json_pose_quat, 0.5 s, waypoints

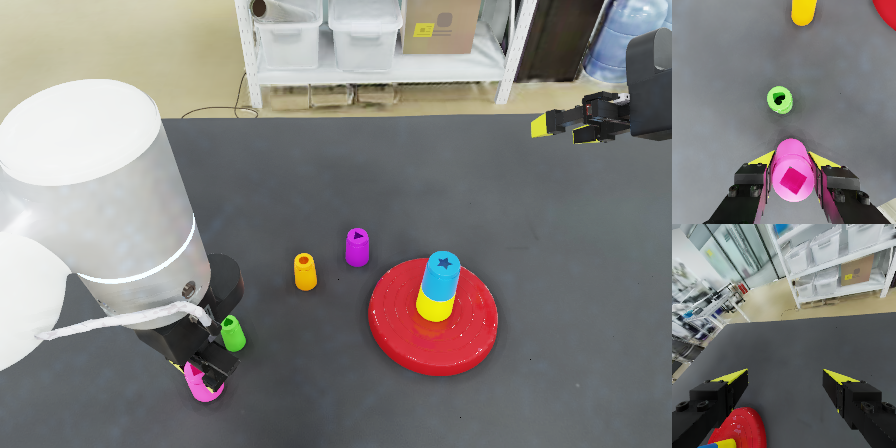R 694 -257 189, 53 53 -66, 34 -85 -40, 85. L 430 204 43, -1 0 -100, -52 -86 0, 37. Camera 181 30 592, 66 2 -75, 0 -100 -2
{"right": {"position": [0.694, -0.257, 0.189], "rotation": [0.256, -0.907, -0.097, -0.320], "gripper": 0.085}, "left": {"position": [0.430, 0.204, 0.043], "rotation": [0.000, -0.963, 0.268, 0.005], "gripper": 0.037}}

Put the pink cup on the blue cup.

{"left": {"position": [0.472, 0.028, 0.143], "rotation": [-0.055, -0.914, 0.385, -0.114], "gripper": 0.023}}
